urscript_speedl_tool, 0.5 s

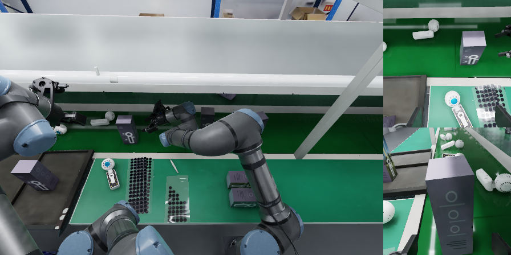R -264 796 719, -90 44 -4, 0 9 100, 88. L -433 507 463, -3 87 49, 100 2 4, 87. Camera 932, 2 75 67, 100 -2 0

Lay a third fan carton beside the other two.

speedl(in_tool([0.001, 0.000, 0.000, 0.01, -0.02, 0.01]), a=5) # right
rq_move(0) # right
speedl(in_tool([0.000, 0.000, 0.000, 0.00, 0.00, 0.00]), a=5) # left
rq_move(1) # left
